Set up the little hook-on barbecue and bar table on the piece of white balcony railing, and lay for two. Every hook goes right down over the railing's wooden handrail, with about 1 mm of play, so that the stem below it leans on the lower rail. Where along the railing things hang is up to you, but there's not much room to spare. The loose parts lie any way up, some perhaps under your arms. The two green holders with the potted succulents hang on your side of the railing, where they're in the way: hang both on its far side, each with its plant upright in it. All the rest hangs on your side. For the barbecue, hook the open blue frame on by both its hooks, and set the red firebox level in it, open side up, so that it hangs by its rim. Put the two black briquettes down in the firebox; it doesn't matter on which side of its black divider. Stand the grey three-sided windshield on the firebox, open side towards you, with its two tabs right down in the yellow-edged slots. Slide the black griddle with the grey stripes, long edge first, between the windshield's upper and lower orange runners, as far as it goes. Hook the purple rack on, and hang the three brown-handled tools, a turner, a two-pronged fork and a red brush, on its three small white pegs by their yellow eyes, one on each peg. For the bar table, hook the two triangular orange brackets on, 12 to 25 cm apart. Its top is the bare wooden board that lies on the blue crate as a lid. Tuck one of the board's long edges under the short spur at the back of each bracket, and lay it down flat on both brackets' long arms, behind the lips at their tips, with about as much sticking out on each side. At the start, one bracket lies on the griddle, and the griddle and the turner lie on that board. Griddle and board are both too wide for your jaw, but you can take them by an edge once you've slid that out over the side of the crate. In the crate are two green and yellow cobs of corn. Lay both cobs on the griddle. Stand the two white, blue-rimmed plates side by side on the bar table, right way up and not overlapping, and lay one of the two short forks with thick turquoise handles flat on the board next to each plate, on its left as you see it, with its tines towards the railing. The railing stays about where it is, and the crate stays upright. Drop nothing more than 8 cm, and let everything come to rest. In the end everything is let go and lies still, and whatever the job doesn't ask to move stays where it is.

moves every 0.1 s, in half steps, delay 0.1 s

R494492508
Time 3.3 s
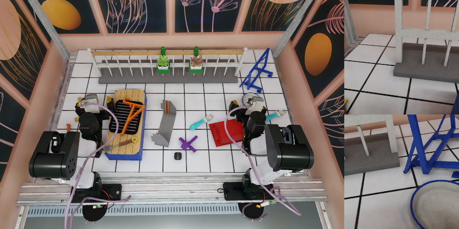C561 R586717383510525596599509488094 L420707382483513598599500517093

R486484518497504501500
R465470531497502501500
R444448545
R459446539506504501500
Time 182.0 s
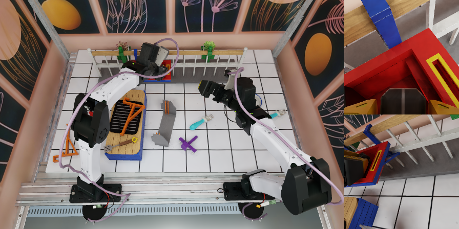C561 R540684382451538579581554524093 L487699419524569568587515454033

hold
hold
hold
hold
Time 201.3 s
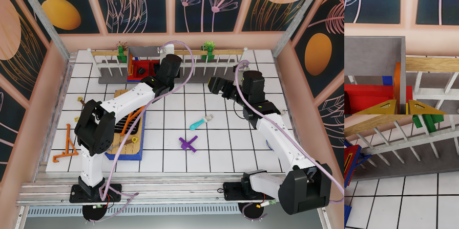C561 R551682384463548580589543515093 L497683416499535594600498502004

L504518505
L505514503
L505512503
L505514503
L505512503
L504512502
L504512502
L504512502
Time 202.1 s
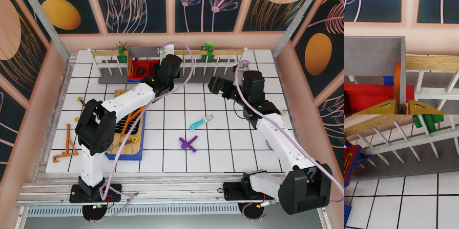C561 R551682384463548580589543515093 L497684417499535594600498502004

L504508502
hold
L502496501
L502496501
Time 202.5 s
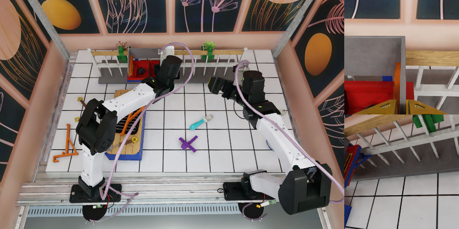C561 R551682384463548580589543515093 L497686417499536593600499501004

L503490499
L502482496
L502482496
L502482496
L503488499
L503494499
L502498501
hold
L502496501
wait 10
L501490498
L502482496503498499497
L502482496
L502482496
L504488497
L503494499
L504498500
L504498500
L504498500
L504498500
L504498500
L504498500
L504498500
hold
hold
L503500499
L503504499
L504510500
L503516499
L504522497
L504528497
L504528497
L503530499
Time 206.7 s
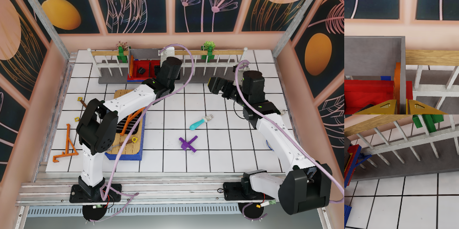C561 R551682384463548580589543515093 L497686417500535594600498501004

L501534498
L501536498
L501534498
L500534500
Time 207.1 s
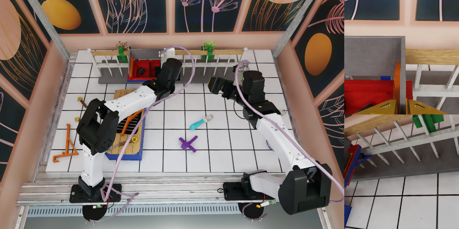C561 R551682384463548580589543515093 L497687417499534594600499501004

L500534500
L500534500
L500534500
L500534500
L500534500
L500534500
L500538500
L500542500
L500548500
L500552500
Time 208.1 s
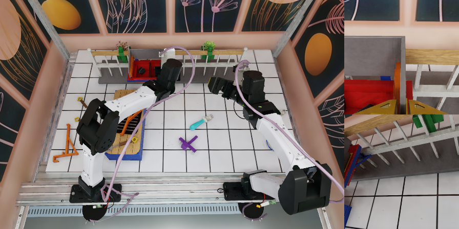C561 R551682384463548580589543515093 L498687416499533594600499501004

L500554500494500499497
L500552500492500498497
L497546501492500498497
L497544501492500498497
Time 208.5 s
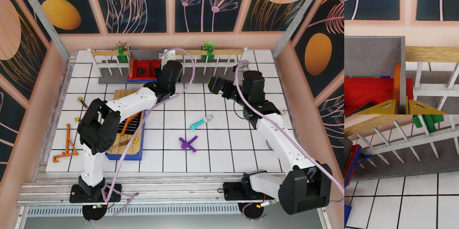C561 R551682384463548580589543515093 L498688416499532595600499502004

L497544501492500498497
L497544501492500498497
L497544501492500498497
L497544501492500498497
L497544501492500498497
L498542499492500498497
L498540499492500498497
L497538496489500499497
L497536496488500498497
L497536496488500498497
L497536496489500499497
L497536496489500499497
L497536496489500499497
L497536496489500499497
L497536496489500499497
L497536496488500498497
L497536496488500498497
L499518497494500499497
L500500500500500500497
L500500500500500500532
L500500500500500500532
L501504498497500501522
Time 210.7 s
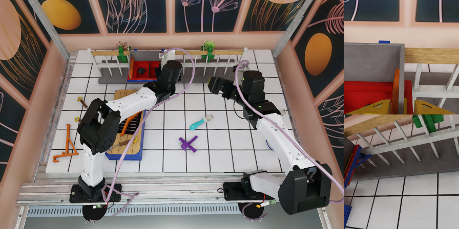C561 R551682384463548580589543515093 L498687417499531595600498501023

L497510496495500504500
L497514496493500505500
L496514495493500505500
L496514495493500505500
L496514495493500505500
L497514496493500505500
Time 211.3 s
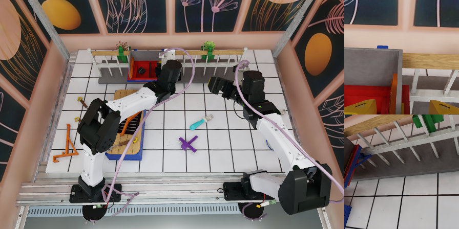C561 R551682384463548580589543515093 L498687417500529596600497501034

L497510496495500504500
L499506497
hold
hold
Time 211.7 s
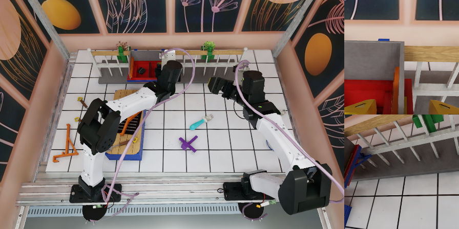C561 R551682384463548580589543515093 L498688416499532595600499501034

hold
hold
R490512481496492498465 L498500492499500502500
R481524463493482496465 L497504485496498503500
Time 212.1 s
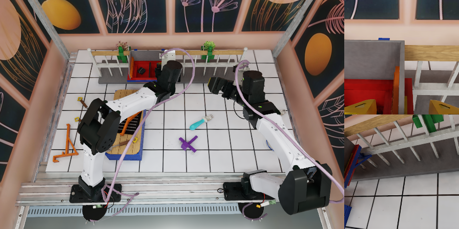C561 R551682384463548580589543515085 L498689416499532595600499501034

R475542441488472493482 L492510473493498505500
R470556425483464489500 L487516461491498509500
R471552435486468488500 L483514464492498507500
R470556429484466487500 L485496456495496504500
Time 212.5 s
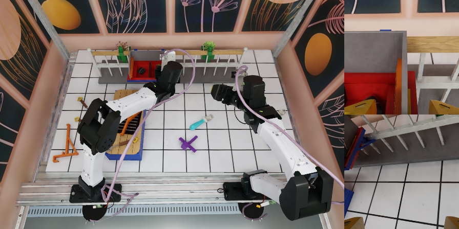C561 R550685379459550576588543520059 L497691416498535594600502501034

R466558423483460484500 L490468451
R467556421485462485500 L493450453504496497500
R468558415483460484500 L492432455508496493500
R469564411483458484500 L489424458512496490500
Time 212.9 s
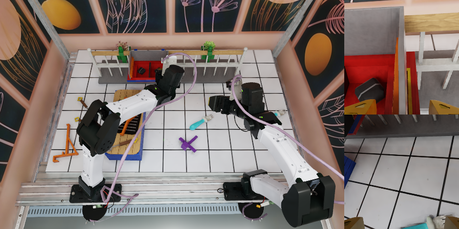C561 R547692370452557567587539529059 L497694412498540592600506500034

R475556421482462486500 L489432462512494490500
R475560416482460486500 L489438465512496490500
R475560412481458485500 L493444467510496490500
R476556417482462486500 L491452470509496491500
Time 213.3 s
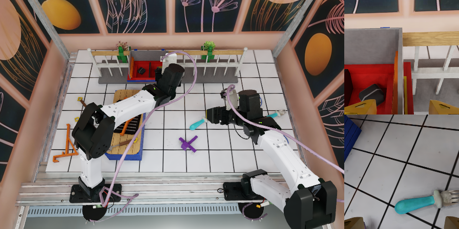C561 R544698361447563556585535540059 L498687409499536593600503500034

R476558414482462486500 L489458474508496493500
R476560410482460486500 L487462477508496493500
R478554418482464488500 L486466479507496495500
R481554417482464488500 L486468479507496495500
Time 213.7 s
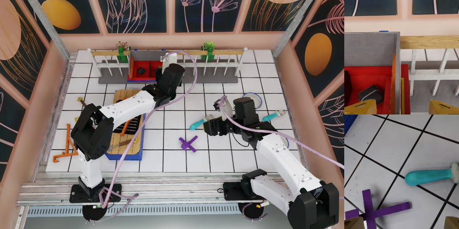C561 R541706349443570542579532552059 L499685408500535594600502500034

R483552418482466488500 L486466479507496495500
R484554416482466488500 L486466479507496495500
R484546423483468489500 L491464484508496493500
R488538434485472490500 L494472490506496494500
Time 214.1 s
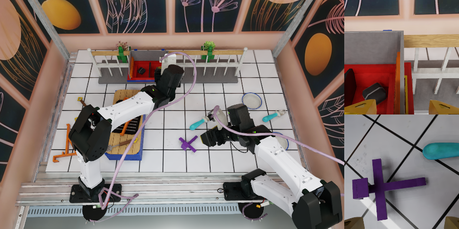C561 R538712341442575532573531560059 L498684406499535594600502500034

R490532442487474491500 L497488496
R494530447489478492500
R498528453488482493500 L501506503
R499528454488484493500 L502506501
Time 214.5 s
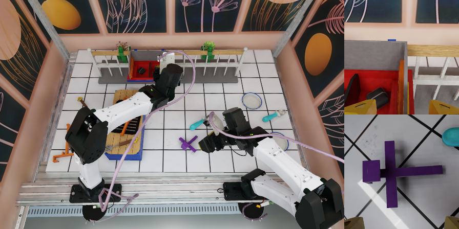C561 R536715335442578524568531567059 L497680405498532595600499502034

R498526461489484492500 L502508501
R498528461488484489500 L502506501
R499530463489484487500 L502506501
R504530468487488486500 L502506501
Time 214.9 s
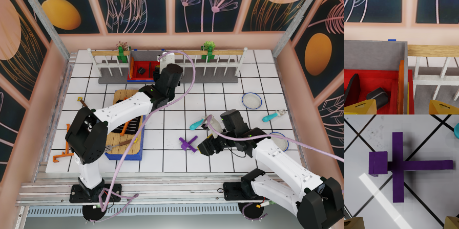C561 R535717333441578520565530570059 L497680405498532595600499502034

R508528472489492487500 L502506501
R509524475490494490500 L502506501
R510522478490494490500 L502506501
R510522478490494490500 L502506501
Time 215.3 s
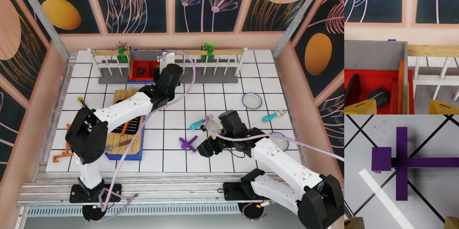C561 R534718332442579518564530571059 L497680405498532595600499502034

R510522478490494490500 L502506501
R509518480490494493500 L502506501
R506512485494496494500 L502506501
R503508490 L502506501
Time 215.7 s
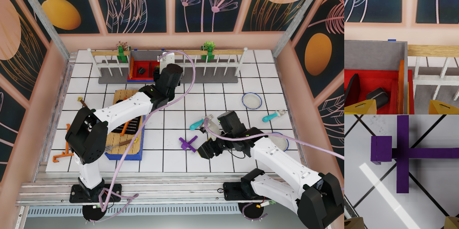C561 R535719330444582515563531571059 L497680405498532595600499502034

R501504494 L502506501
L502506501
L502506501
L502506501
